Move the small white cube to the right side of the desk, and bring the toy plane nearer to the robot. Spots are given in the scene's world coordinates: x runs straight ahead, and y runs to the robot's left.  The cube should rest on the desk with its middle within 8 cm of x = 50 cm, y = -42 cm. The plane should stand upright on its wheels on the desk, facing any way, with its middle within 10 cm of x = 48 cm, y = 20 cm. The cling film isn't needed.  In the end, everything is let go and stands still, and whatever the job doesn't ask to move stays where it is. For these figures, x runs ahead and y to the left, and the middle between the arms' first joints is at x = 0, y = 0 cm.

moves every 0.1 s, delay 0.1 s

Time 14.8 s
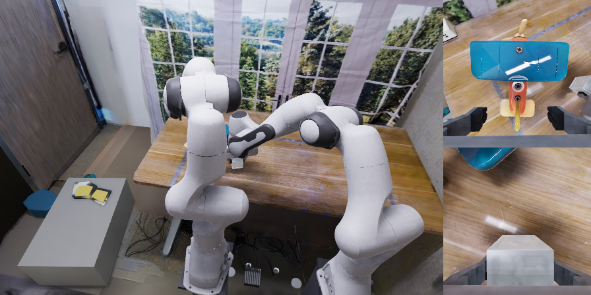C542 R522737486500600499599500517053e588621412 L472703521512599512576499435079e490596414

R499502502
R499502502
R499502502
R499502502
R499502502
R513500500 L502511501500501500500
R528498498 L504522503501502500500
R540496496 L506531504
R549493493 L507539507500502500500
R552489489 L508542509
R552487486 L507543511499502500500
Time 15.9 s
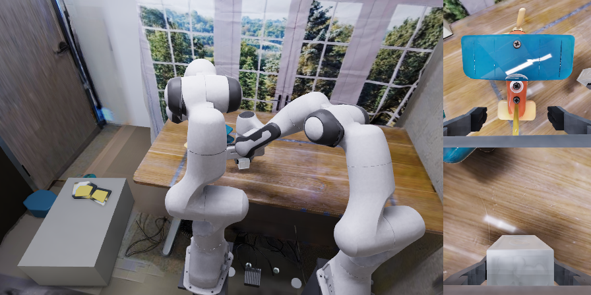C542 R532738487500600498599500517053e592619412 L473709520511599513575500434079e491597416

R540487486 L505534511
R539488486 L504532512
R540490486 L504532514
R545491486 L504535515
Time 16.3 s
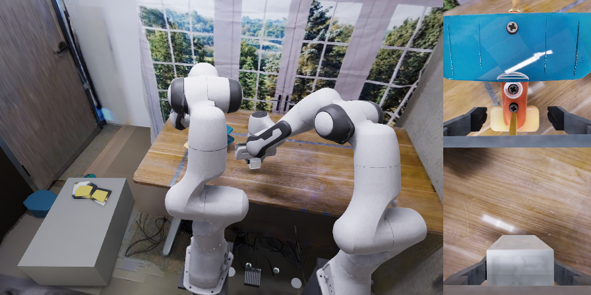C542 R545737485500600498599500517053e598614409 L475719520510599512574500433079e491601421

R538492488 L504530515
R540492488 L503529516
R541492488 L503527516
R545492488 L503527517
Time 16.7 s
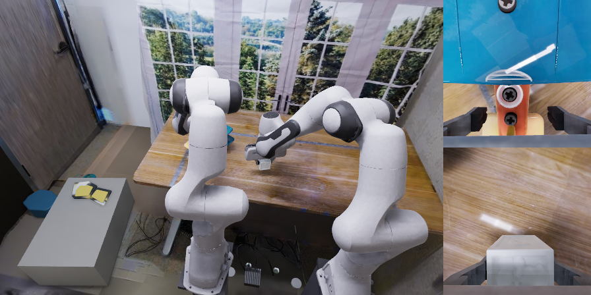C542 R557736483500600498599500517053e603610407 L476726520510599512574500433079e492604425

R537492489 L502523516
R538492489 L502518515
R539492488 L501514514
R544492487 L501511513
